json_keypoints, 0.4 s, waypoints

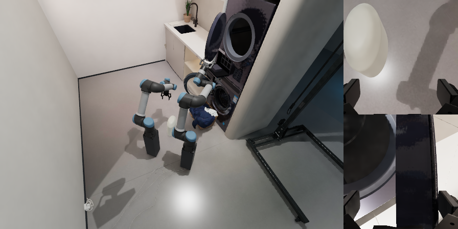R 673 -192 1180, 82 -19 53, 19 98 7, 85. L 580 300 499, -40 -7 -91, -17 99 0, 85. Camera -968 -424 2073, 62 25 -74, 38 -93 0
{"right": {"points": [573.9, -169.2, 1115.7, 662.9, -243.6, 1176.4, 682.5, -140.9, 1183.2]}, "left": {"points": [628.0, 307.4, 608.3, 570.7, 351.3, 499.0, 588.6, 247.9, 498.5]}}

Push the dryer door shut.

{"right": {"points": [568.9, -192.9, 1117.2, 658.3, -268.9, 1175.3, 676.3, -166.3, 1187.3]}, "left": {"points": [627.8, 307.5, 608.4, 570.7, 351.3, 499.0, 588.6, 247.9, 498.6]}}
